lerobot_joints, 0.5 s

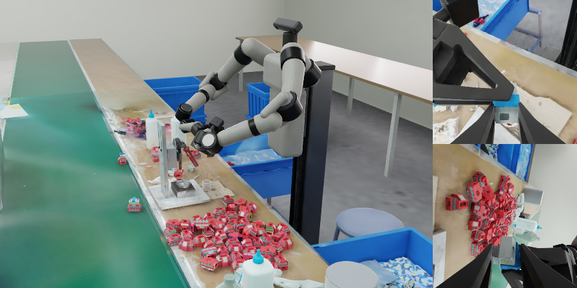R joints -30 43 -49 -103 -75 -61 9, 318 25 188, -24 89 -38, -15 35 92, 26. L joints -45 46 -62 -85 20 -45 -81, 332 46 192, -54 -62 -56, -59 76 -27, 21. Camera 940 1687 853, -33 -88 -34, -93 36 0
{"right_j1.pos": -29.7, "right_j2.pos": 42.5, "right_j3.pos": -49.3, "right_j4.pos": -102.6, "right_j5.pos": -74.9, "right_j6.pos": -60.8, "right_j7.pos": 9.2, "right_grip.pos": 29, "left_j1.pos": -44.9, "left_j2.pos": 45.8, "left_j3.pos": -61.6, "left_j4.pos": -85.1, "left_j5.pos": 19.9, "left_j6.pos": -45.0, "left_j7.pos": -80.7, "left_grip.pos": 24}

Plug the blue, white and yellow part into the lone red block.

{"right_j1.pos": -30.1, "right_j2.pos": 43.6, "right_j3.pos": -48.7, "right_j4.pos": -102.3, "right_j5.pos": -73.9, "right_j6.pos": -61.8, "right_j7.pos": 9.8, "right_grip.pos": 46, "left_j1.pos": -44.9, "left_j2.pos": 45.8, "left_j3.pos": -61.4, "left_j4.pos": -85.1, "left_j5.pos": 19.9, "left_j6.pos": -45.0, "left_j7.pos": -80.7, "left_grip.pos": 0}
